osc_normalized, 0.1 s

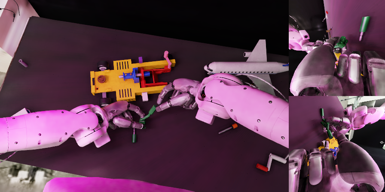R 410 -20 112, -53 63 -57, -71 3 70, 32, tips -49 -75 199, -46 -116 198, -26 -78 97, -6 -81 91, 13 -87 80. L 355 25 50, -25 -86 -45, 69 17 -71, 17, tips -47 85 190, -48 112 192, -28 80 95, -8 83 91, 11 89 80. Camera 220 2 802, 30 5 -95, 16 -99 0

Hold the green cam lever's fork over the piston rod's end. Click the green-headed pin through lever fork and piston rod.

[-0.021, 0.036, -0.035, -0.011, 0.016, -0.004, 0.35, 0.000, 0.000, 0.000, 0.000, 0.000, 0.000, 0.000, 0.000, 0.000, 0.000, 0.000, 0.000, 0.000, 0.000, 0.000, 0.000, 0.000, 0.000, 0.000, 0.000, 0.000, 1.00, 0.000, 0.000, 0.000, 0.000, 0.000, 0.000, 0.000, 0.000, 0.000, 0.000, 0.000, 0.000, 0.000, 0.000, 0.000]
